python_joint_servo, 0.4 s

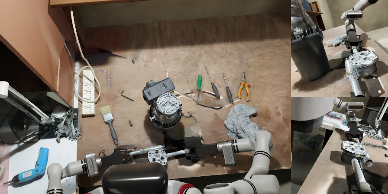R joints 7 88 -86 -41 -74 -107 34, 188 -229 23, 1 92 -39, 95 11 29, 27. L joints 16 -114 95 88 85 82 -59, 196 42 25, 19 -93 -31, -95 -10 -28, 22. Camera 63 -39 1130, 35 -1 -94, -8 -100 -2
right.servo_j([0.121, 1.531, -1.507, -0.720, -1.290, -1.871, 0.587])
right.gripper.move(0.027)
left.servo_j([0.285, -1.988, 1.650, 1.533, 1.485, 1.429, -1.032])
left.gripper.move(0.022)

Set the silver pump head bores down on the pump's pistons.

right.servo_j([0.175, 1.496, -1.515, -0.699, -1.255, -1.961, 0.804])
right.gripper.move(0.000)
left.servo_j([0.181, -1.933, 1.628, 1.535, 1.427, 1.485, -1.300])
left.gripper.move(0.000)
